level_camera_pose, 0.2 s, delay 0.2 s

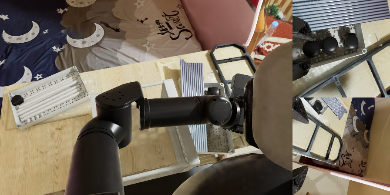R 530 575 406, -46 60 65, 83 4 56, 92. L 282 732 293, 10 91 39, 96 1 -27, 39. Camera 767, 0 89 45, 100 0 0
R632644351454560565583504556092 L570683323510591539596501473039

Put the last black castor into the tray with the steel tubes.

L570674324510591539597500474040
